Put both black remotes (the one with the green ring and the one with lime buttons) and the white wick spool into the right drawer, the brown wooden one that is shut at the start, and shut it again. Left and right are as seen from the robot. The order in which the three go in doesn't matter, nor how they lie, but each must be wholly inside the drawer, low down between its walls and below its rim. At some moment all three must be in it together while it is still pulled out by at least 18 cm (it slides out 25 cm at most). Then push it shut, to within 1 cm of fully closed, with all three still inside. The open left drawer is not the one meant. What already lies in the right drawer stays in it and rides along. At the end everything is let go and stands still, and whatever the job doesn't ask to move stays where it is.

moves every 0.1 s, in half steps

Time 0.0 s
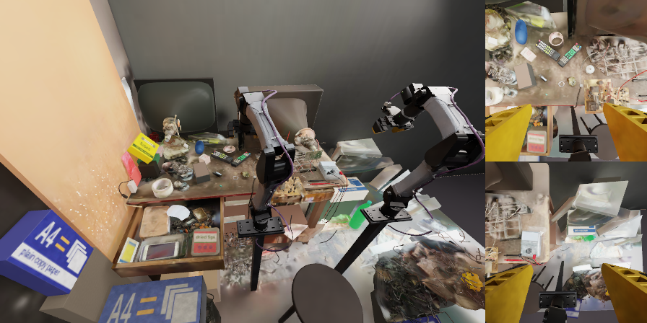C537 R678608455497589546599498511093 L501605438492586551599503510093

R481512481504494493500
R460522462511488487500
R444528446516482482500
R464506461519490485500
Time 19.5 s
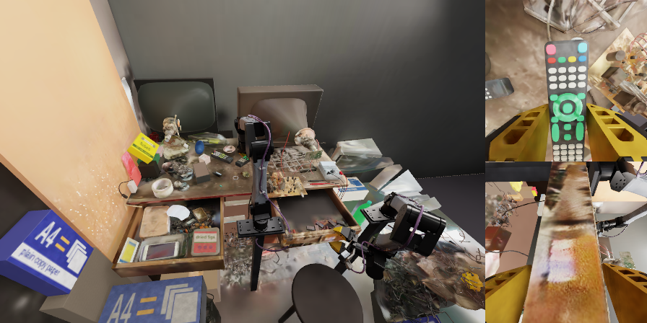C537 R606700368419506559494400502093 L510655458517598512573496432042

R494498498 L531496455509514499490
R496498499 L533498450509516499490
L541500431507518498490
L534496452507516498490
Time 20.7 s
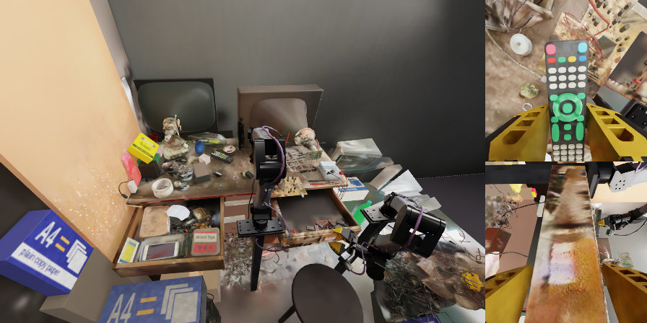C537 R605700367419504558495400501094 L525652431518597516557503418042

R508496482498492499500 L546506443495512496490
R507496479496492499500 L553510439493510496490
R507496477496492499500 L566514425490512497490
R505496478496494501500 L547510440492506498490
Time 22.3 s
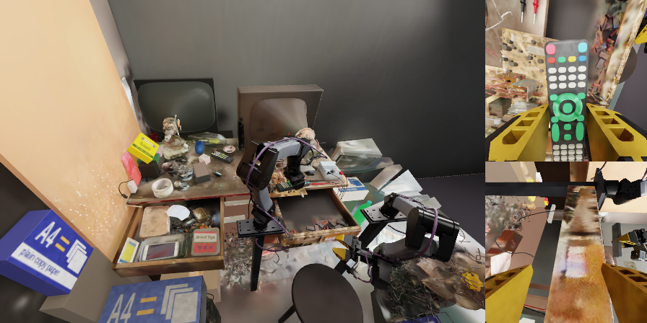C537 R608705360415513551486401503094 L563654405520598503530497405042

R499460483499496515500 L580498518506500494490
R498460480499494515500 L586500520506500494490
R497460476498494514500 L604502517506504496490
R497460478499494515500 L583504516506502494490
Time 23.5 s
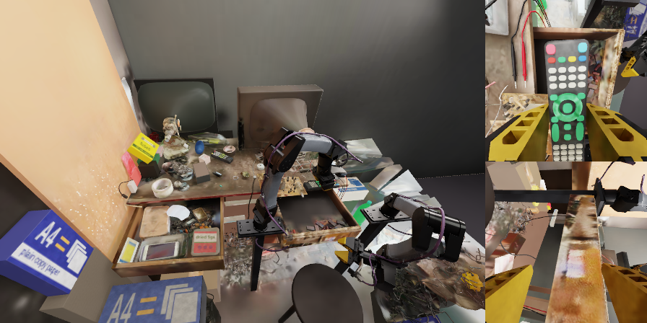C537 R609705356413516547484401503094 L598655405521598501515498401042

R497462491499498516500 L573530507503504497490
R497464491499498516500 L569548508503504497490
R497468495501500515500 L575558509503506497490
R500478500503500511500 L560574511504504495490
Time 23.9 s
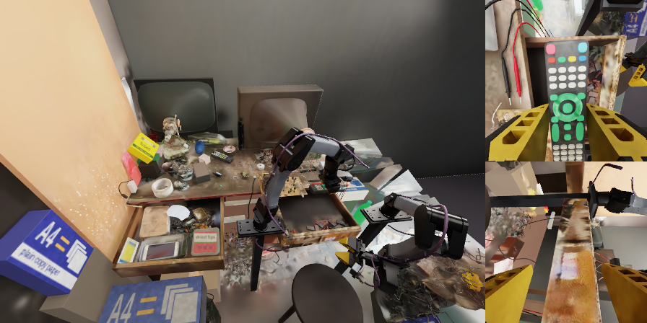C537 R608702354412513546489401505094 L605662405520598500511498401042

R501486504504500508500 L542582514504502493490
R503492505 L529580514504500493490
R501496503 L516596509
L510606509
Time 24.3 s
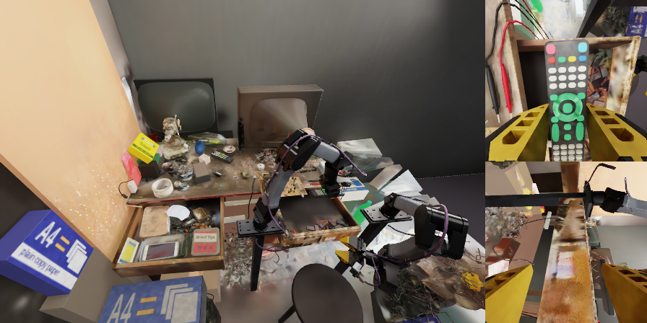C537 R608700355412509547492400504094 L608672406521598501511498401042

L507600511
L507600511
L510596514504502493490
L508594513504502495490
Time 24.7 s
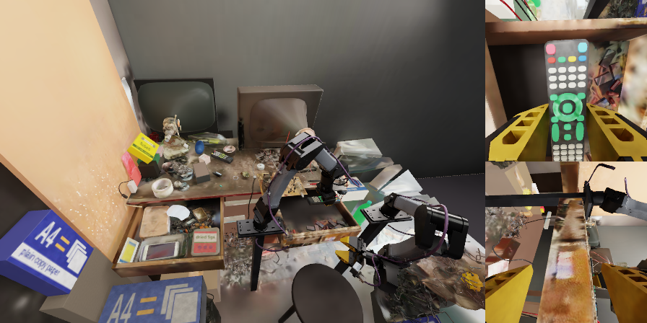C537 R608700355412509547492400504094 L607685405521598500511498401042

L508572513504502495490
L508562513504502495490
L507556511502502494490
L502560507
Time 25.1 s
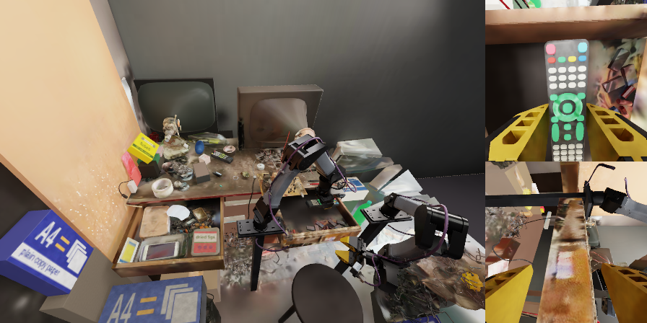C537 R608700355412509547492400504094 L608691406523597501511499401042

L496560505
L496550505
L499544504
L499542504
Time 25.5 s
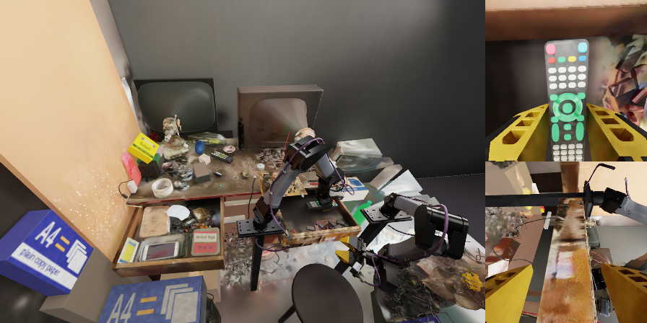C537 R608700355412509547492400504094 L608695407523597502511499401042

L495546503
L494548500
L492548499
L494542500
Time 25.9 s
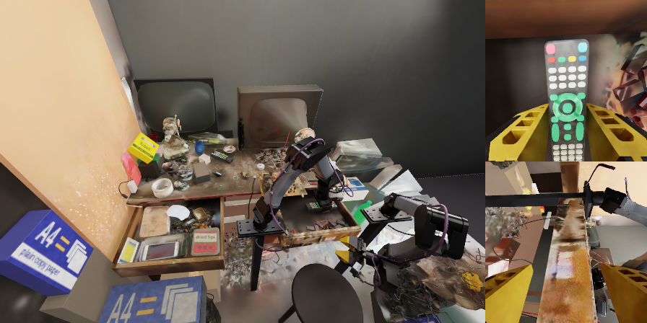C537 R608700355412509547492400504094 L608698407523597502511499401042

L494536500
L494532500
L492530499
L492530499
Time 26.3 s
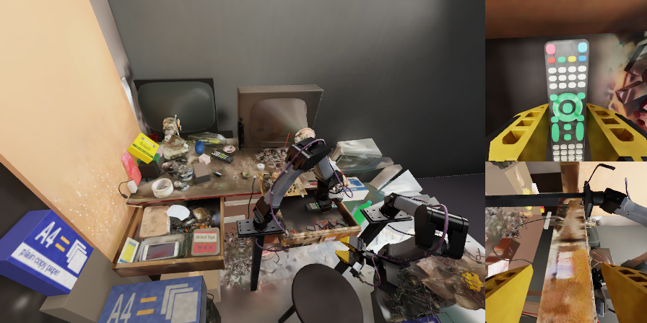C537 R608700355412509547492400504094 L608699407523597502510499401042

L490526499
L496514501
L502504501
hold
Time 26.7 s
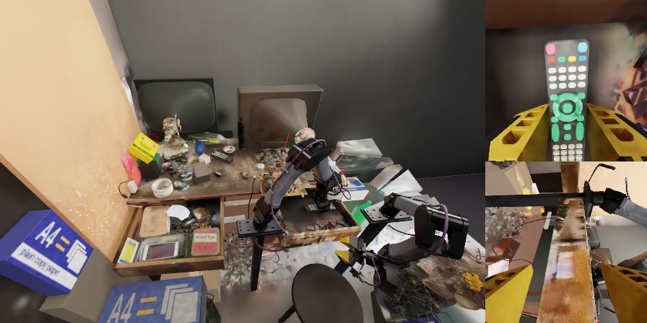C537 R608700355412509547492400504094 L608702407523597502510499401042

hold
hold
hold
hold
L499500497500500500514
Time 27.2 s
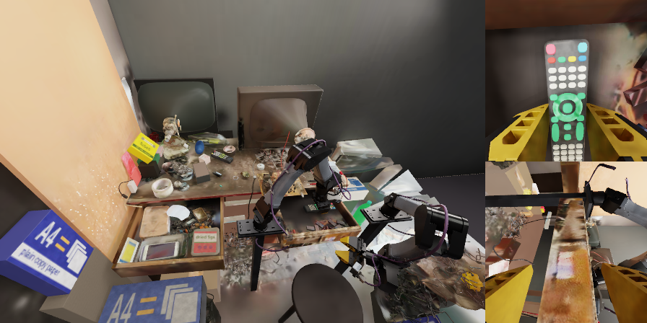C537 R608700355412510547491400504094 L608702407523597502510499401043

L499500497500500500513
L499500497500500500510
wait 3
L498468499
L500438500
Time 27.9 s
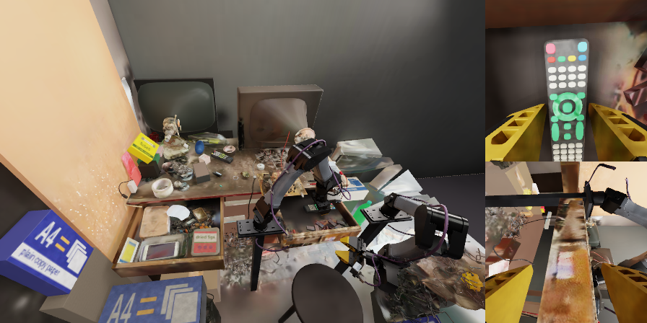C537 R608700355412510547491400504093 L607702407523597502510499401054

L500394500
L504350501
L511322506
L505318504
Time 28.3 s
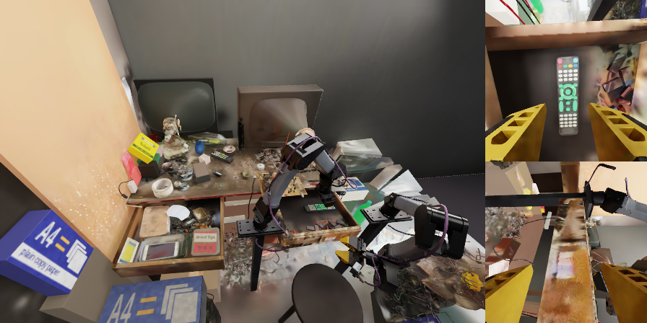C537 R608700355412510547491400504093 L610684408526597503510501401054

L484332497499496504500
L463342490496492507500
L434374491496478507500
L411400496498466506500
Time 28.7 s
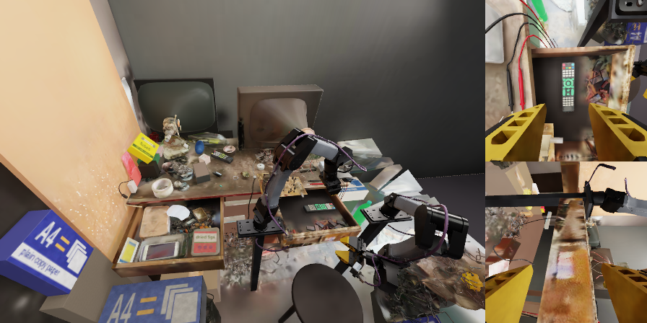C537 R608700355412510547491400504093 L608663408527596504513500401054

L413430501498464506500
L405458503498458506500
L399476505501454504500
L413482503501460504500
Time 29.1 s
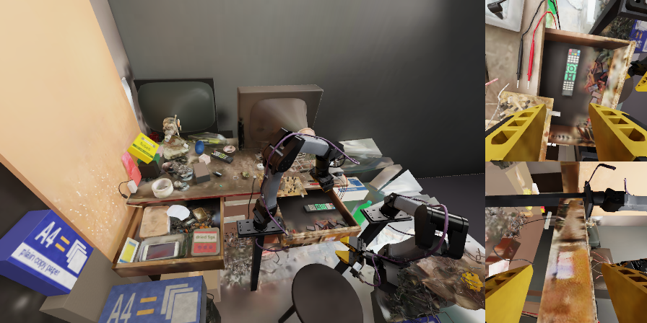C537 R608700355412510547491400504093 L595659409525597507530499405054

L417474509504456501500
L416472513507452498500
L427478512506460500500
L422476515507456498505
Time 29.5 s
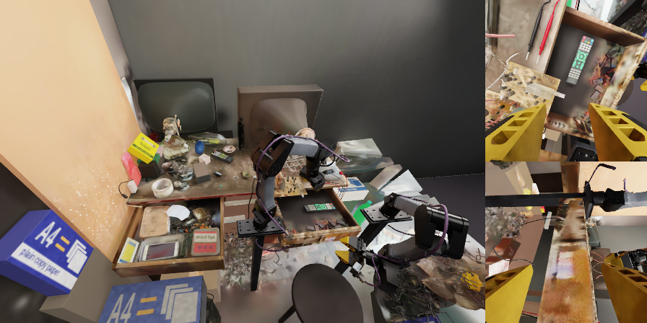C537 R608700355412510547491400504093 L584657409523597512547500412055

L417476515508454496505
L425482509505460497500
L422476513507458498500
L418478513507454498500
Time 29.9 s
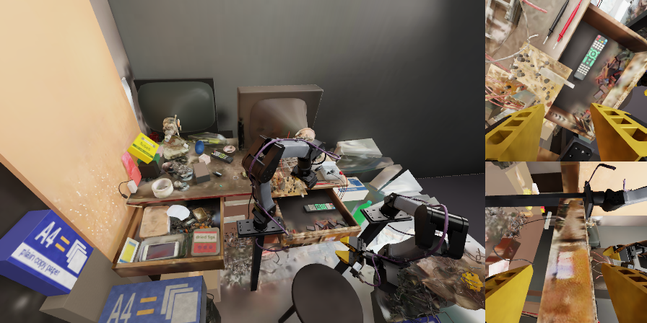C537 R608700355412510547491400504093 L574656411523596518563499422058

L425484509506460500500
L419482511506458500500
L412482518506452500500
L424486515506460502500
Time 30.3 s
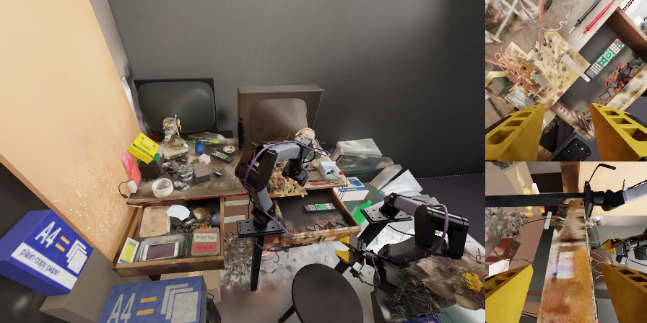C537 R608700355412510547491400504093 L563655414520595524577499436058

L422486513506458502500
L418488513503456503500
L429488511503462503500
L424486515505460504500
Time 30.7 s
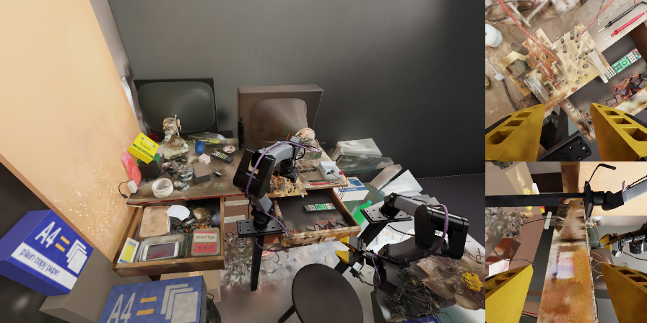C537 R608700355412510547491400504093 L553654417516595528588500452058

L417488515506456502500
L431490511503464503500
L427488516505462504505
L426488522505458504505
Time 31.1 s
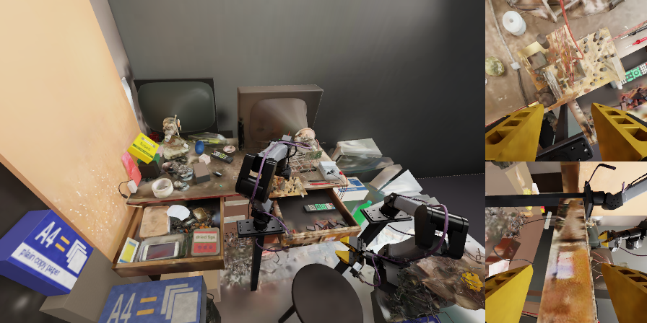C537 R608700355412510547491400504093 L543654421510594532595500469062

L436490517506464502500
L432488522506462502500
L429488530508458502500
L443486526508466502500
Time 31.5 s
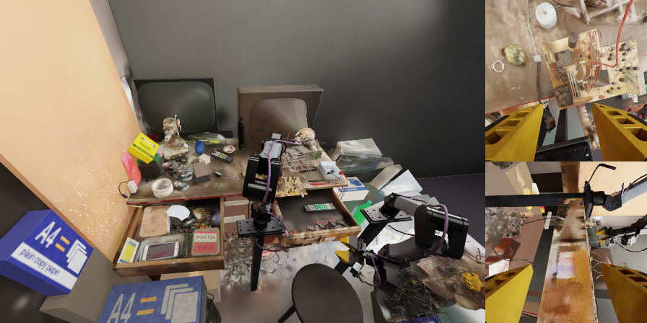C537 R608700355412510547491400504093 L533655425504594533599500488063

L442486536510462503500
L440484550511458504500
L447482548512464502500
L443476559516460503500
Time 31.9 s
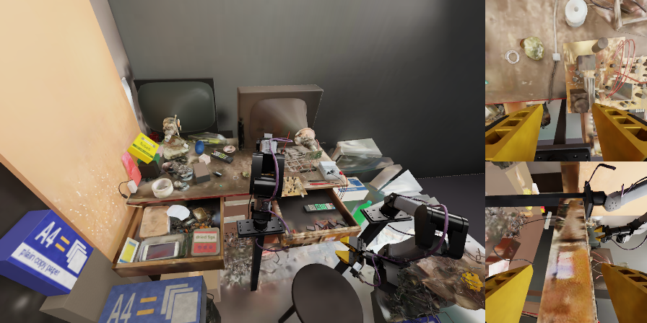C537 R608700355412510547491400504093 L525657428497595531600501505063

L440468569520458504500
L447466565518462504500
L444466570519460506500
L440466575519456506500
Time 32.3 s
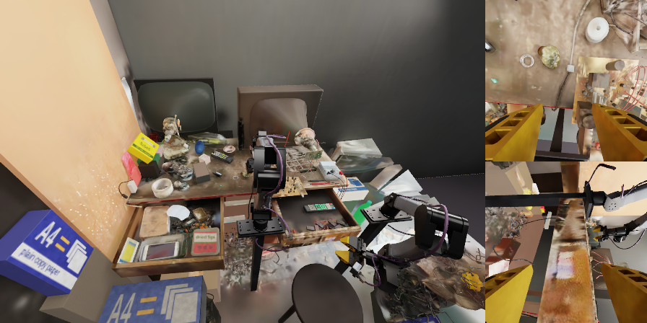C537 R608700355412510547491400504093 L518657435491595531598502522063

L445466566519462506500
L441468571518458508500
L436466574518454508500
L444468568517460507500
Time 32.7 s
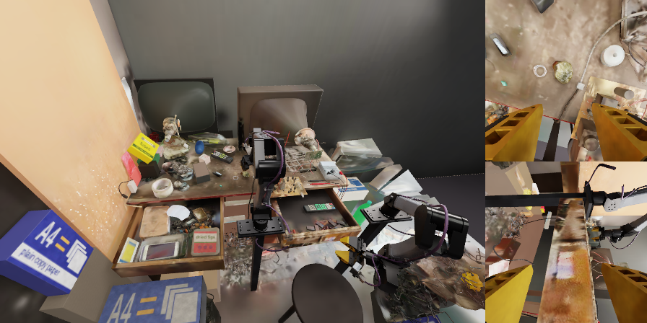C537 R608700355412510547491400504093 L510657443484594531592502539063

L437468570518456508500
L433468571518452508500
L439468564517458507500
L436470568516456509500
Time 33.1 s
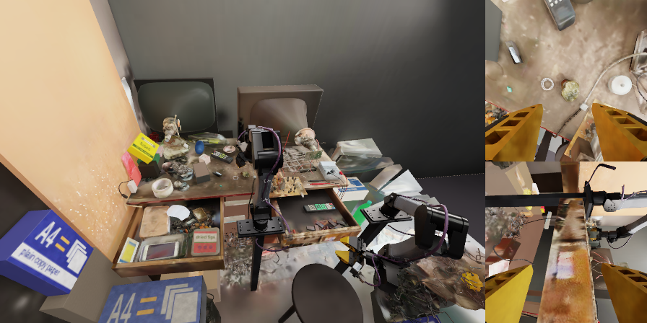C537 R608700355412510547491400504093 L503658452478593529583502555063

L434468569516452509500
L440468561514458509500
L434472561513456511500
L432476560511454510500
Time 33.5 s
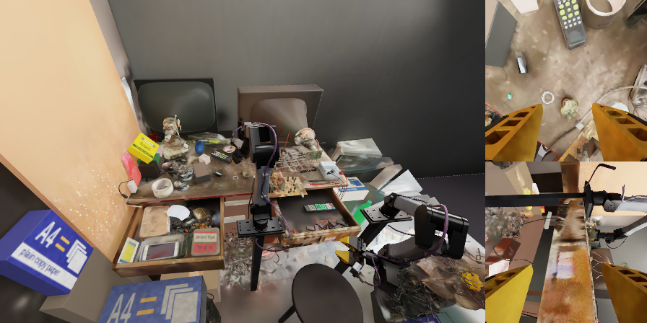C537 R608700355412510547491400504093 L496657461472592528572501569063

L437476557511458510500
L440488556508462509500
L442496557506466508500
L442502563506470508500
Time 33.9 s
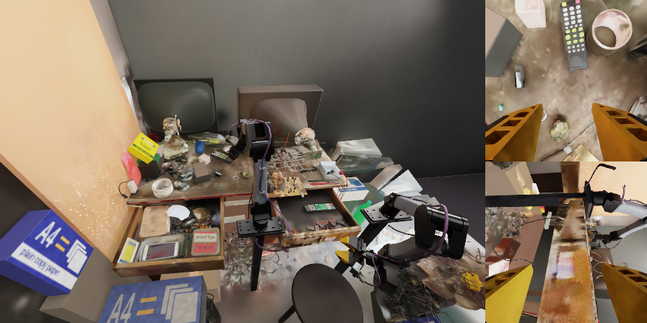C537 R608700355412510547491400504093 L489659472467591526561499579063

L452500543503474509500
L461500536501482509500
L466494535504486508500
L467494536504488508500
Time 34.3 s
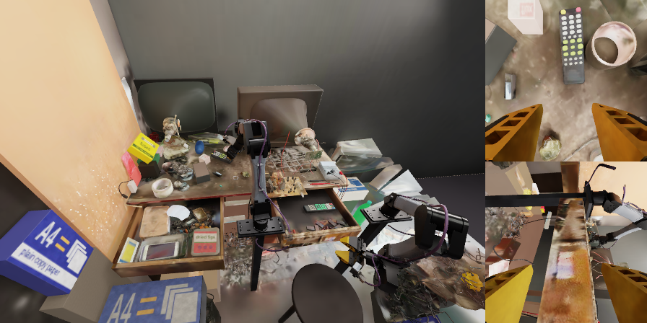C537 R608700355412510547491400504093 L485662478465590525557499582063

L468498527502490507500
L471496524502490507500
L474490523502492507500
L476488522504492508500
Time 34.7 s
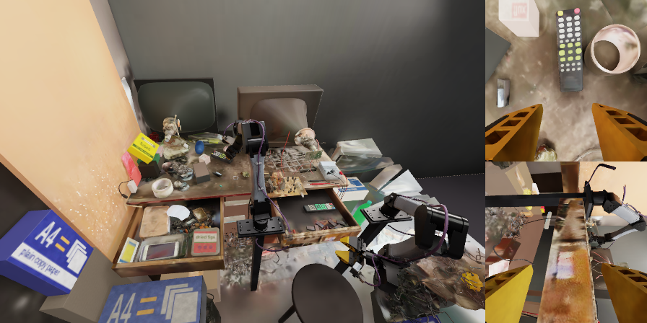C537 R608700355412510547491400504093 L483665482465591524556500583063

L477488520504492508500
L477490518502492507500
L474490521502492507500
L476488515502492507500
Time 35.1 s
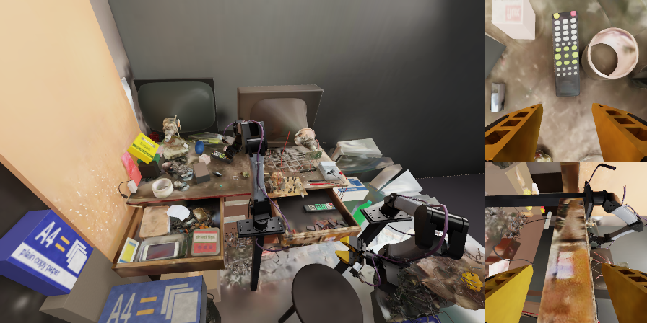C537 R608700355412510547491400504093 L483666484465591524556500583063

L479486508502492507500
L480484502502492507500
L482482505502492507500
L482482503502492507500
L482482505502492507500
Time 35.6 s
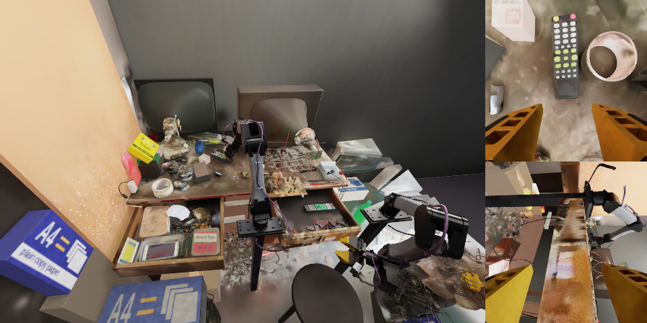C537 R608700355412510547491400504093 L482666485465590524555499583063

L485486501500494506500
L489494496498496506500
L496500494
L498504493
